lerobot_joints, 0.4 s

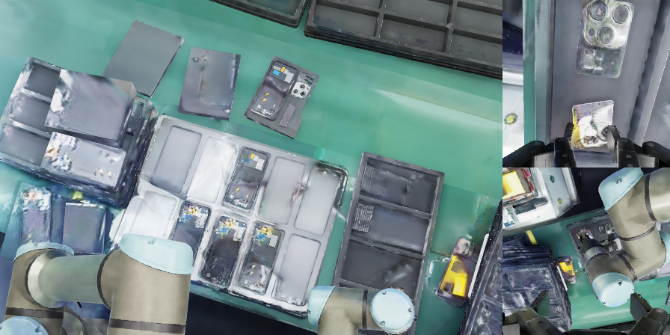R joints 45 -127 110 -94 -71 -42, 374 -327 422, 47 0 -88, -2 100 -1, 88. L joints 30 -47 81 -140 -92 6, 496 -342 23, 11 -23 -97, 91 42 0, 38. Camera 295 -78 1383, 22 15 -96, 58 -82 0
{"right_j1.pos": 45.3, "right_j2.pos": -126.5, "right_j3.pos": 109.7, "right_j4.pos": -94.3, "right_j5.pos": -71.0, "right_j6.pos": -41.7, "right_grip.pos": 100, "left_j1.pos": 29.7, "left_j2.pos": -47.1, "left_j3.pos": 81.4, "left_j4.pos": -139.7, "left_j5.pos": -91.9, "left_j6.pos": 5.8, "left_grip.pos": 44}

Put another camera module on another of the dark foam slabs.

{"right_j1.pos": 45.3, "right_j2.pos": -126.5, "right_j3.pos": 109.7, "right_j4.pos": -94.3, "right_j5.pos": -71.0, "right_j6.pos": -41.7, "right_grip.pos": 100, "left_j1.pos": 34.4, "left_j2.pos": -54.3, "left_j3.pos": 86.5, "left_j4.pos": -137.7, "left_j5.pos": -91.3, "left_j6.pos": 3.5, "left_grip.pos": 33}
